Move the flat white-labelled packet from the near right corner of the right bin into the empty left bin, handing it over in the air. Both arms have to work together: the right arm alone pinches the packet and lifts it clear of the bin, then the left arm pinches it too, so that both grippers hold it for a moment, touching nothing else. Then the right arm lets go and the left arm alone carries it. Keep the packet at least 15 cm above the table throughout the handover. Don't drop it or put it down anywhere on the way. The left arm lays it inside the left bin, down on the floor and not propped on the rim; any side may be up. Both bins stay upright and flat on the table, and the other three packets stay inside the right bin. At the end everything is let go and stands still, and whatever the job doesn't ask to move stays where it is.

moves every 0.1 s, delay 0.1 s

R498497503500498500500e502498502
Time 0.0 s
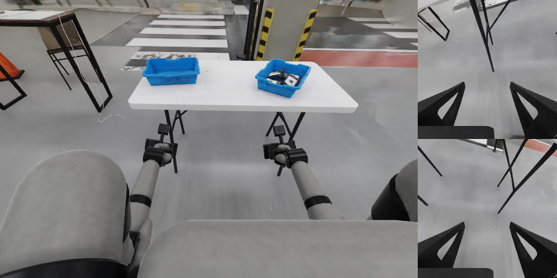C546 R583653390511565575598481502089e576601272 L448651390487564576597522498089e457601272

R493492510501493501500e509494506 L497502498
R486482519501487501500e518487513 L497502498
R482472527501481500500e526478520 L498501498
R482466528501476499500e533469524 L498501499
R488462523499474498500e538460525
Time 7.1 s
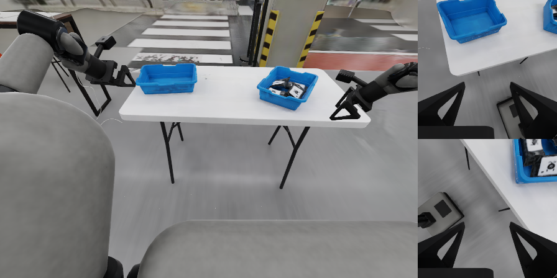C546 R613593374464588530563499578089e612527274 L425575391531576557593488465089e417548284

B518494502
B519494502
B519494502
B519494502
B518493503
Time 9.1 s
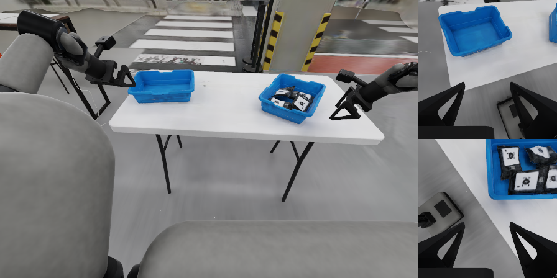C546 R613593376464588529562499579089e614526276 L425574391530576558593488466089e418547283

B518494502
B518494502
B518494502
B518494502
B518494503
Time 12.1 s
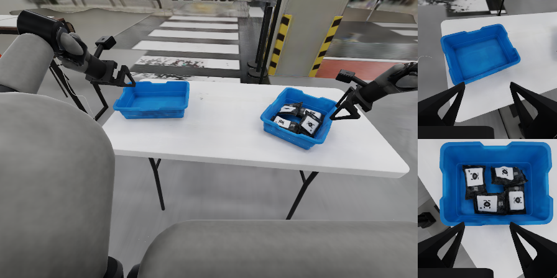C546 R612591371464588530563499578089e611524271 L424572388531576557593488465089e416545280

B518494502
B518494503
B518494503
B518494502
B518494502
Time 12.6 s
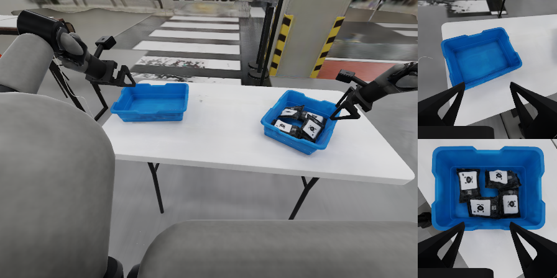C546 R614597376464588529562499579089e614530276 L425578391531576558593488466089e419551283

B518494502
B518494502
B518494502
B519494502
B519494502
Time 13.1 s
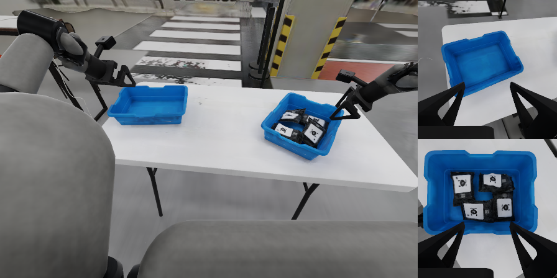C547 R613596377464588530562499578089e612530277 L424577393531576557593488465089e417551286

B518494502
B518493502
B518493503
B518493503
B518494502
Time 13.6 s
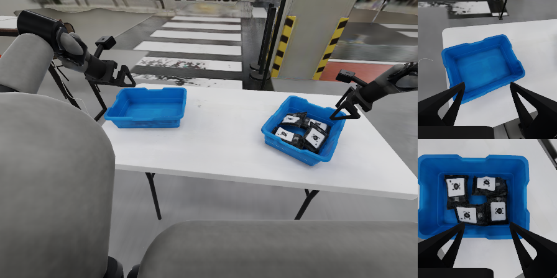C546 R614593379463588529561499580089e615526279 L425574391530576558594488467089e420547283

B518494502
B518494502
B518494502
B518494502
B518494502
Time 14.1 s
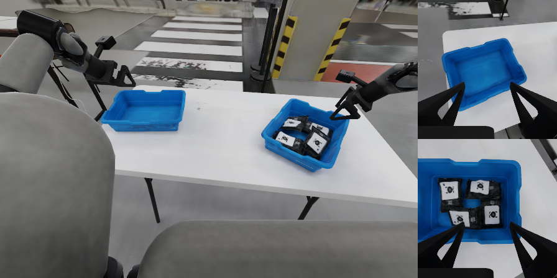C546 R615592378464588529562499579089e615525277 L426573392530576558593488466089e420546284

B518494502
B513495502
B509497501
hold
hold
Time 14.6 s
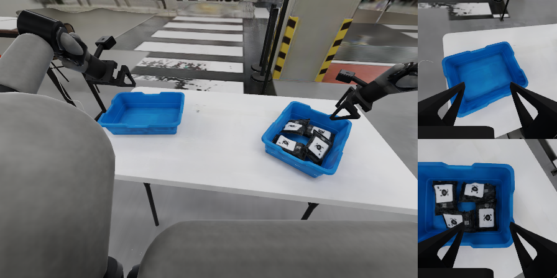C545 R614593375464588530562499578089e613526274 L425574391531576557593488465089e418547283

hold
hold
hold
R498504501498500498477
R496509503496500495477
R491513506494499493488
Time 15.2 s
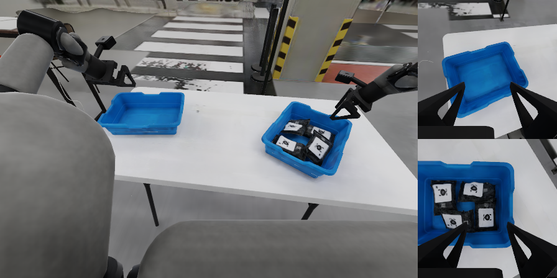C545 R614594375466590528563499578071e612527275 L425574391531576557593488465089e418547283

R488514507493499492500
R487515507493499491500
R488514507493499492500
R491508505496499495500
R494506504497500496500
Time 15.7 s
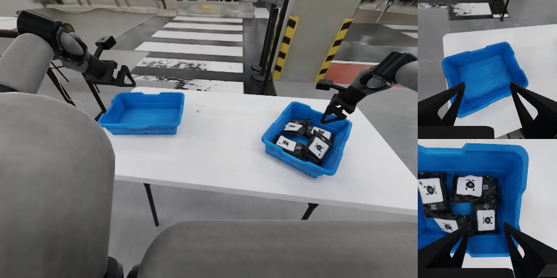C545 R611601377478596518563500578065e608530283 L425574391531576557593488465089e418547283

R498507503496500495500
R497508502496500495500
R493507502497499497500
R496505502497500497500
R500505501497500496500
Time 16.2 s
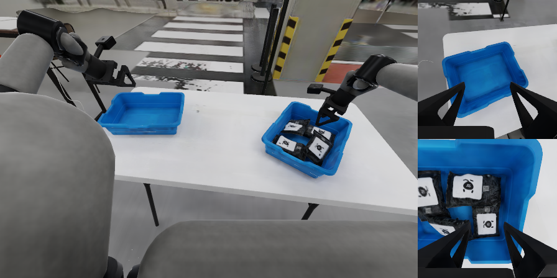C545 R609606378486598512563500578065e604532288 L425574391531576557593488465089e418547283

R499506501497500496500
R497505500498500497500
R498502500
hold
R500498502
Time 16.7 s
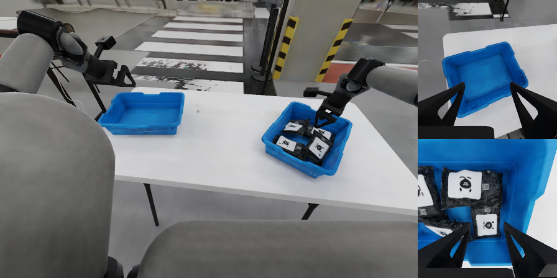C545 R608608378490599508563500577065e602533290 L425574391531576557593488465089e418547283

R499498502
R499498502
hold
hold
hold
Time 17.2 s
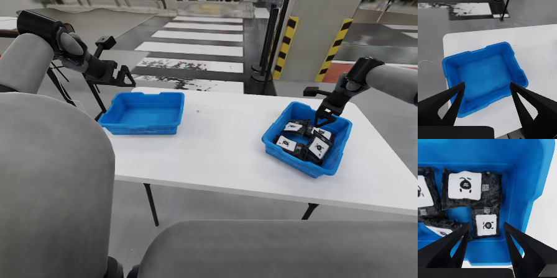C545 R608608378490599508563500578065e601533290 L425574391531576557593488465089e418547283

R501506500500499500500
R502512499499498500500
R501516499
R499519499
R496515498499500501525
R496510498500500500525
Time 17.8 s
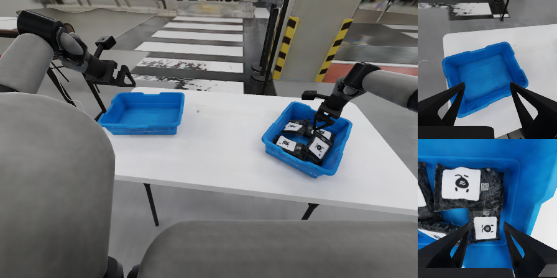C545 R609612378491599507562500579070e601535291 L425574391531576557593488465089e418547283

R497509498501500500514
R497511497
R499515496
R501516496
R500514498
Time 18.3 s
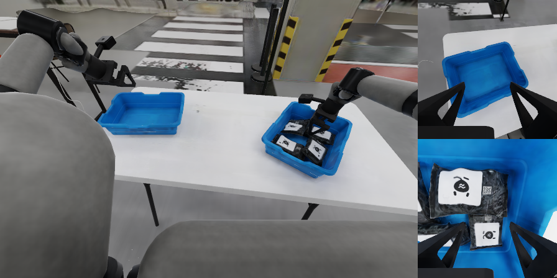C545 R607616378491599508562499579089e600537291 L425574391531576557593488465089e418547283

R499513499
R498511500
R499511500
R499511499
R500509499500500500470
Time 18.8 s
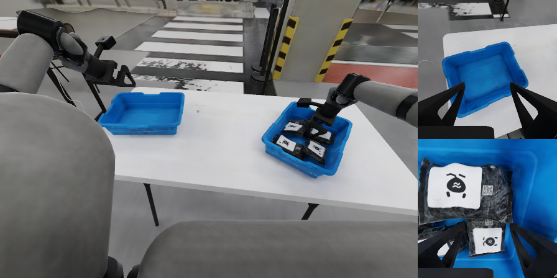C545 R607620378491599508562500579089e600539292 L425574391531576557593488465089e418547283

R500507499499500500470
R500504500500500500483
R500504499500499501490
R499504498500499501490
R500504497499500501490
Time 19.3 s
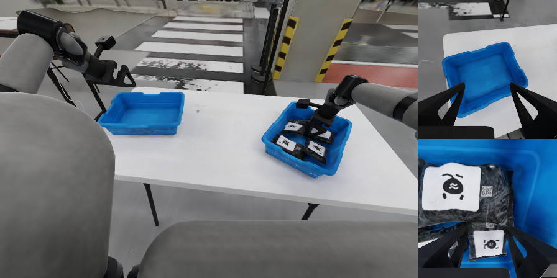C545 R607621379491599508561499579070e599540293 L425574391531576557593488465089e418547283

R500504497
R500503498
R501503498
R501502498
R501502498
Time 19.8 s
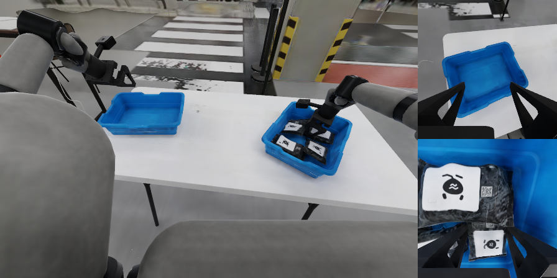C545 R607621379490599508562499579070e599540293 L425574391531576557593488465089e418547283

R500502499
R501502499
R501502498
R500502498
R500502499
R499502499
R500502498
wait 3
R499495499 L505499499501501498500
R499489500 L510499498502502496500
R499479500 L518499496502503493500
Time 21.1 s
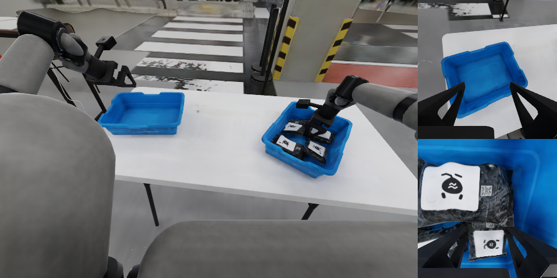C545 R607622379491599508562500579070e600540292 L426574391533575557593487464089e417548283

R498467503 L522500496502504492500
R499455506 L524500496503504492500
R499445511504500500490 L524501495503504492500
R499452512505500500490 L517501496502503495500
R489458511504499502490 L517501496501503495500e499505496
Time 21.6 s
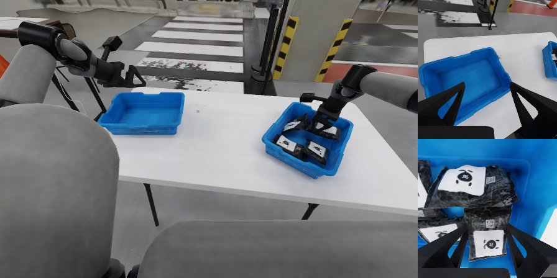C545 R607611377490599505562502578070e601534291 L437573389546567558587477457089e418555281

R478460507503499505490 L519498496502503493500e499507496
R479464508503499505490 L516497497503503494500
R476465511504499505490 L512499498502502495500
R470469509503499507490 L515499498502502495500
R461468510504498509490 L517498497503503494500
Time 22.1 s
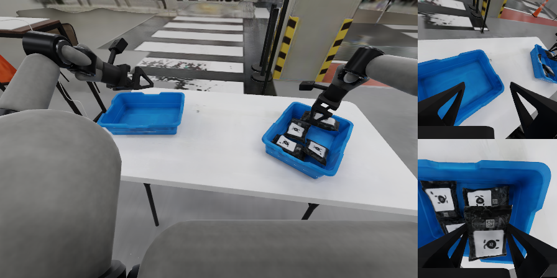C545 R599602377483598505562507578070e601529290 L445573387555561557583470452089e418559280

R474472511504499506490 L510499498502502496500
R474472511504498506490 L509500498501502496500
R468472509504499508490 L511498498502503495500
R460468509504498509490 L514497498503503493500
R471472510504498505490 L510498498502502495500
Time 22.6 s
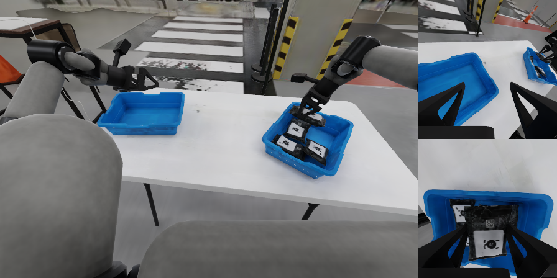C545 R584596378470595505560515579070e601528290 L450573386562554557578465448089e419563279

R473473510504499506490 L510499498502503495500
R467471509504499508490 L510497498502503494500
R461469510505498509490 L511497497502504493500
R471475509505498505490 L508498498502503495500
R473475508504499505490 L508498499502502496500
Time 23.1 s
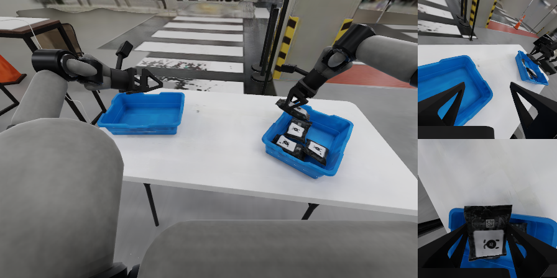C545 R571590379459591506557521580070e600528291 L454572385568548556573460445089e420566278

R469473508504500507490 L510497498503503495500
R461469510505498509490 L512496497503504493500
R471475507504498506490 L508498498502503495500
R473477506503499505490 L508498498502503495500
R468474507504499507490 L509497498502503494500
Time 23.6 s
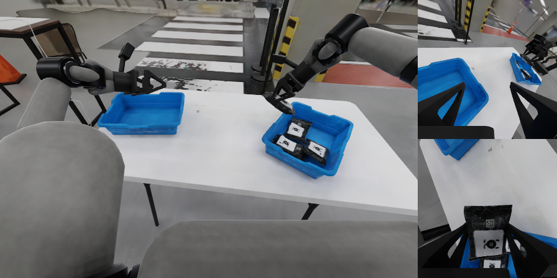C545 R557583380448585507553526581070e598529294 L458572384574540554567457440089e420569277

R460471508505499509490 L511498497502503493500
R471478505503499506490 L507497498502502495500
R473479505503498506490 L508497498502503495500e499501498
R469475506503499508490 L510496498503504494500e500502498
R464473507504499509490 L510498497502504494500
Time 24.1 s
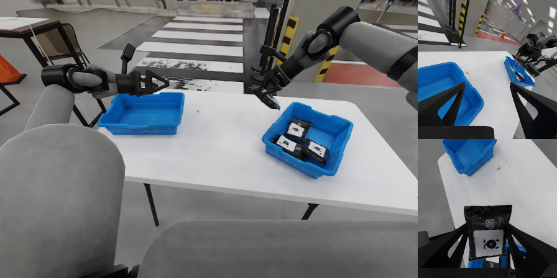C545 R543577382438578508549531582070e595531296 L462570384579530553561454435089e421572276

R464475505504498511490 L512501496502504492500
R466476504503498513490 L516499496503505490500
R472477504503499513490 L516500496503505490500
R475478505504499514490 L516499496503506490500
R477479504505499514490 L515499496503506490500
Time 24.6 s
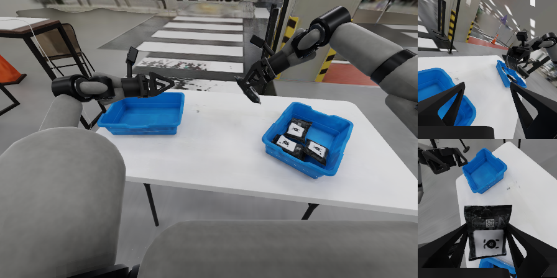C545 R529570383423563508541539582070e593536299 L468570382586517548549450429089e423575275

R477480504504499514490 L515499496503505490500
R477479503504498514490 L515498496503505489500
R477478504504498514490 L516498496503505489500
R478479504504499513490 L515499496503505490500
R477478504504499514490 L515498496503505490500
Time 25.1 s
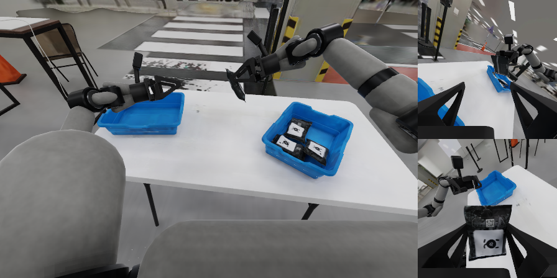C545 R518566384410543507529546584070e591545300 L475569380591499540534448422089e427580275

R477478503504499514490 L515498497503505490500
R477478503504499514490 L515498496504506489500
R478477503504499514490 L514498496504506489500
R478477503504499514490 L514499497503505490500
R479477503504499514490 L514498497503505491500
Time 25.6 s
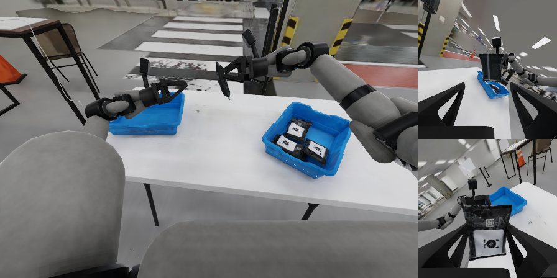C545 R508562385402520506515549586070e588553301 L482568379593481531517448416089e432584276

R481479503503499513490 L513498498503504491500
R488482504503500509490 L508499499502502494500
R490482503503500507490 L506499500502502496500
R491480503503500508490 L505498500502503496500
R491481503503500508490 L506499500501503496500
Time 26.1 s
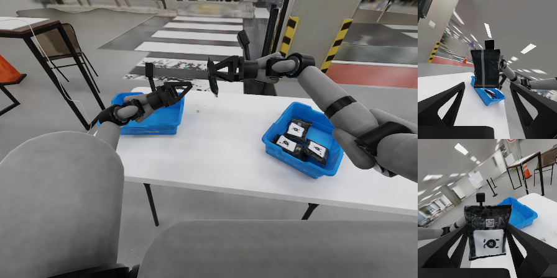C545 R500558385400503505506550586070e583559302 L486567378592469525507450414089e435587277

R492483503503500506490 L505496501502502497500
R495484503503500504490 L503495501502501498500
R495482503503500505490 L503496501502501498500
R495482503503500506490 L504496501502502498500
R493483502503499506490 L505497501502502498500
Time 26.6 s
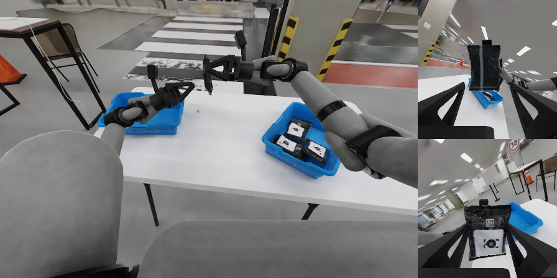C545 R497557386400495505502550587070e580562302 L488567378591464522502451413089e437587278

R495484501503499504490 L504496501
R498484501503500502490 L502497500
R500485501 L501498500
R501485502 L501498500
R501484501503500501490 L501498500
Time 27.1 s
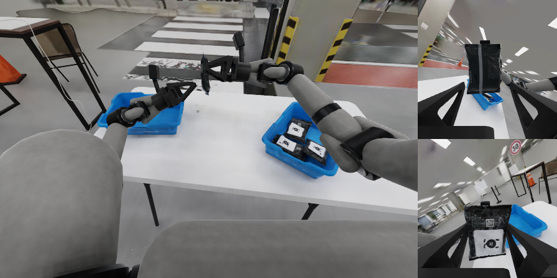C545 R495557386400491505500550587070e579563302 L489567378590463521500452412089e438587279

R501484502503500501490 L501498500
R500488501 L501498500
R500491501
R499494500
R499496500
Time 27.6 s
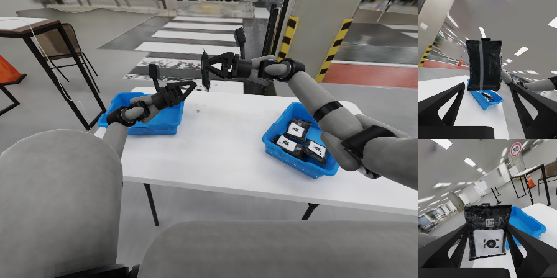C545 R496554386401491505500548587070e579562303 L489566378590463521500452412089e438587279

R499498500
hold
hold
hold
L505498503500500499500
L510497507
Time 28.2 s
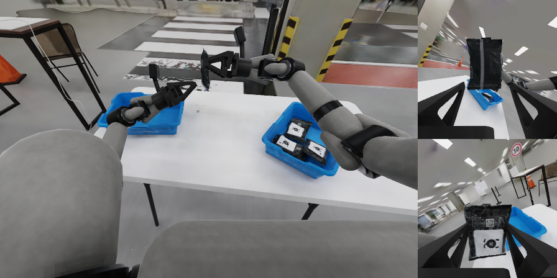C545 R496553386401490505499548588070e579562303 L489566378590462521500452412089e438587279

L514495507
L514494506
L508496505
L507497504
L507496504
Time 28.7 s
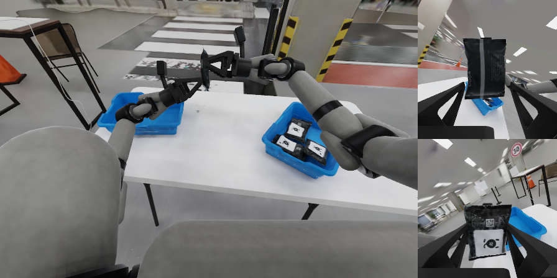C545 R495553386401490504499548588070e579562303 L495564380590461519499453412089e441587282

L509497504
L505498503
L505498502
L505499503
L507498503
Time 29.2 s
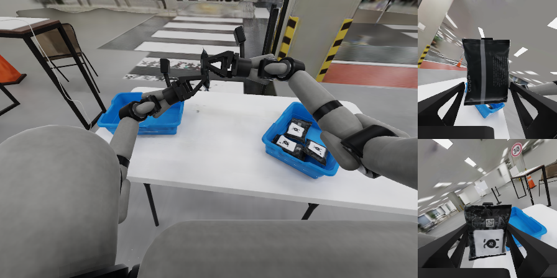C545 R495553386401490504499548588070e579562303 L498563381590461520499453412089e442587283

L506497503
L503499502500499500471
L502500502500499500471
L501500501500499500484
L501500501500499500485
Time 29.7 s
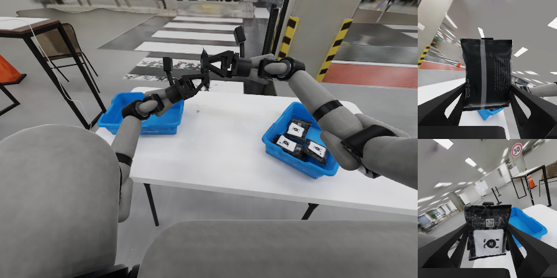C545 R495553386401490504499548588070e579562303 L500562382590461520499453412076e443587284

L501501501499499500485
L501501501499499500485
hold
hold
hold
R499501499500500500521 L499501500
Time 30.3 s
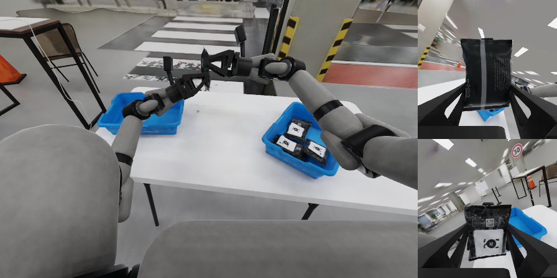C545 R496552386401490504499548588070e579562303 L500561382590461520500453412076e444587284

R499501499500500500521 L498501500
R498502499499500500515 L497501499
R498501500 L497501498
R501500500 L489504497
R504501500 L482507495
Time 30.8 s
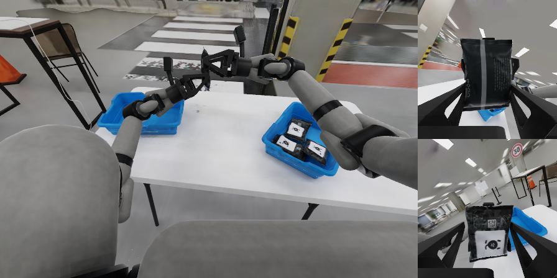C545 R495553386401490504499548588089e579562303 L500562382590461522501452412076e443587284

R508501500 L471512497499500503490
R510501499 L464515500498499506490
R510502500 L467512501498498506490
R509501499 L470512503497498508490
R510501499 L468513506496497510490
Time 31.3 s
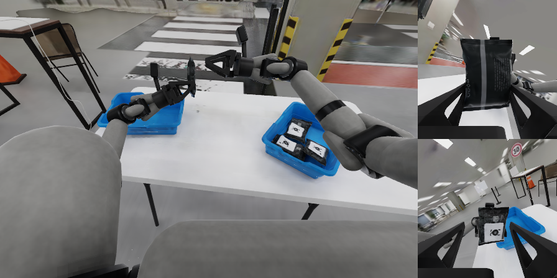C545 R497553386401491505500548588089e580562302 L488569383592469525507450414076e438585281

R511502499 L463513508496496511490
R508501500 L474506505498498507490
R508501500 L476506505498498507490
R509501499 L471509507497498509490
R511501500 L464512508496497511490
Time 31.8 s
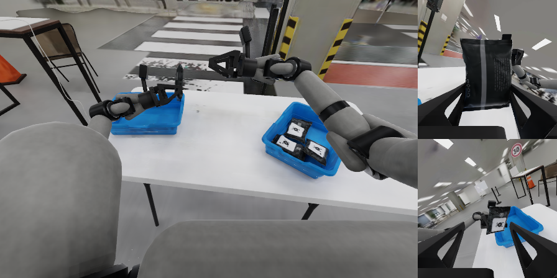C545 R500553386401490504499548588089e581562302 L475576387593485533520446418076e432579282

R508501500 L475505505498498508490
R507501499 L476505505498498508490
R509501499 L470510506496497509490
R511501499 L463512507495496511490
R509501499 L475505504497498507490
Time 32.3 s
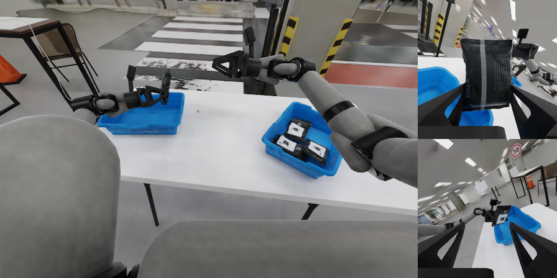C545 R503553386401491505500548588089e583561301 L460583391592504540535445424076e428572284

R508501499 L477504505497498508490
R509501499 L472509507496497511490
R511501499 L468509507496497511490
R513502499 L472504506495496512490
R513502499 L476504506494495515490
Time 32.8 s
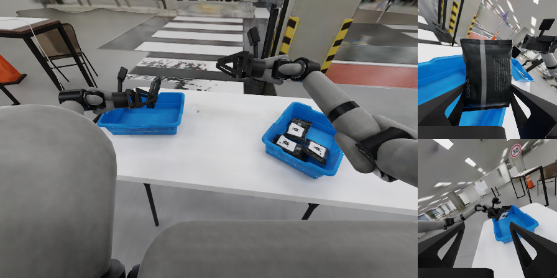C545 R507554386401491505500548588089e585561300 L447591394586523545550446432076e426564287

R514502499 L476504506493493518490
R514502499 L476503506493493518490
R515502499 L477505505493493517490
R514501499 L479503506494494517490
R513501499 L482507504493493517490
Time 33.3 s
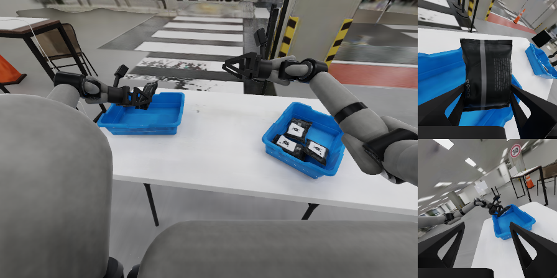C545 R511554386401491504499548588089e587561299 L438595397571550549570456444076e425557289

R511501499 L487510502493493517490
R507501500 L494515501493493517490
R504501500 L499516501493494516490
R503501499 L501516501493494516490
R503501500 L500516501493493517490
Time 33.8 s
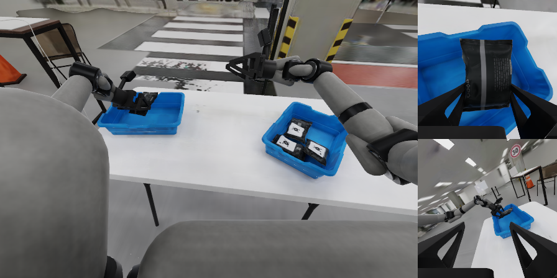C545 R514554385401491504499548588089e589560298 L432606398541578547589477461076e428554292

R503501500 L501515501493494516490
R502500500 L502515501493494515490
L500514501495495511490
L501513501497497506490
L499509500498499503490
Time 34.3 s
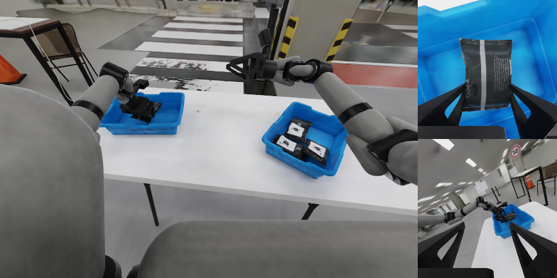C545 R515554385401490504499548588089e589561298 L432615398515590541596497472076e435555298

L498506500
L499504501
L499504502
L499505501
L498507500
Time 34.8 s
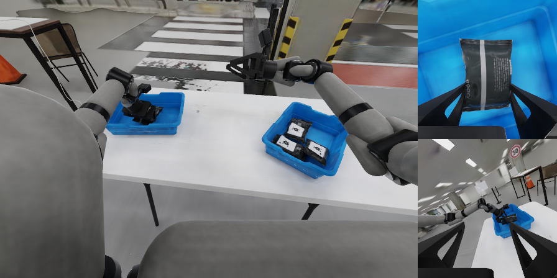C545 R515554385401490504499548588089e589561298 L432619398512591540596499472076e437556299

L498507500
L499507499
L499504499
L498501499
L497500499
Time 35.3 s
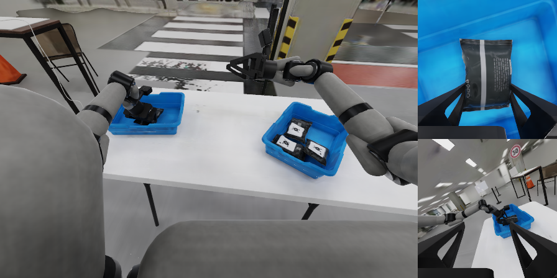C545 R515554385401490504499548588089e589561298 L432622398512591540596499472076e438557299

L497500499
hold
hold
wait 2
L499499500500500500515
L500498500500500500515
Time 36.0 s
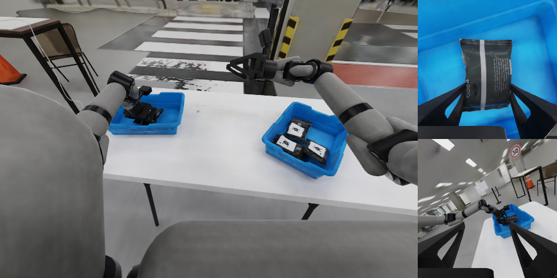C545 R515554385401490504499548588089e589561298 L432622398512591540596500472076e438557299

L500498500500500500513
L500497500
L501487500
L501477500
L502458501
